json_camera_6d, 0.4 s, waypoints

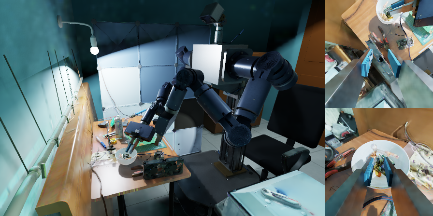R -174 225 949, -41 78 -47, -87 -17 47, 19. L -18 146 793, -33 84 43, 35 -31 88, 30. Camera 599, 0 -94 -34
{"right": {"position": [-0.174, 0.225, 0.949], "rotation": [-0.284, -0.601, -0.747, -0.867, -0.172, 0.468], "gripper": 0.019}, "left": {"position": [-0.018, 0.146, 0.793], "rotation": [-0.880, -0.437, 0.189, 0.346, -0.314, 0.884], "gripper": 0.030}}

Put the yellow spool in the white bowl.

{"right": {"position": [-0.171, 0.206, 0.951], "rotation": [-0.289, -0.597, -0.749, -0.866, -0.171, 0.470], "gripper": 0.028}, "left": {"position": [-0.018, 0.145, 0.793], "rotation": [-0.880, -0.436, 0.189, 0.346, -0.314, 0.884], "gripper": 0.030}}
